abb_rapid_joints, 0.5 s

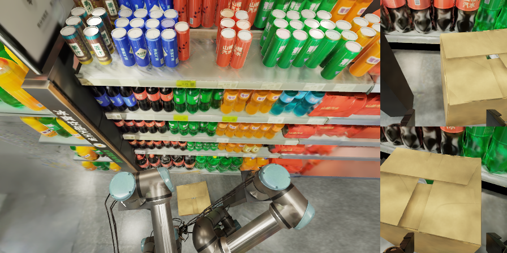R joints -151 26 93 -201 -127 -75, -105 -85 384, 58 19 -79, 30 -95 -1, 88. L joints -83 12 102 -167 -84 8, -150 143 417, 61 -3 -79, -4 -100 0, 87. Camera -155 48 2001, 45 -3 -89, -6 -100 0
T_ROB_R: MoveAbsJ [-150.5,25.9,93.1,-200.6,-127.2,-74.8], vmax, fine, tool0;
T_ROB_R: g_MoveTo 87.6;
T_ROB_L: MoveAbsJ [-82.6,12.4,101.9,-166.8,-84.0,7.6], vmax, fine, tool0;
T_ROB_L: g_MoveTo 87.0;

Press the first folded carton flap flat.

T_ROB_R: MoveAbsJ [-170.7,27.7,93.9,-214.0,-122.6,-93.3], vmax, fine, tool0;
T_ROB_R: g_MoveTo 38.6;
T_ROB_L: g_MoveTo 87.6;
